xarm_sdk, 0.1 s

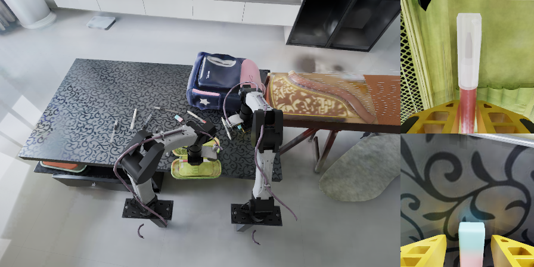R 437 -192 13, -2 0 -100, 88 48 -2, 38. L 219 40 40, -2 2 -100, -100 -8 2, 12. Camera -175 -9 936, 52 3 -86, 5 -100 -1
right.set_servo_cartesian([436.5, -192.2, 13.2, -178.9, -0.6, 118.5])
right.set_gripper_position(348)
left.set_servo_cartesian([218.6, 39.7, 40.4, 179.0, 1.1, -85.7])
left.set_gripper_position(105)

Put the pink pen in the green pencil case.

right.set_servo_cartesian([436.7, -192.4, 13.3, -178.9, -0.6, 118.5])
right.set_gripper_position(0)
left.set_gripper_position(214)
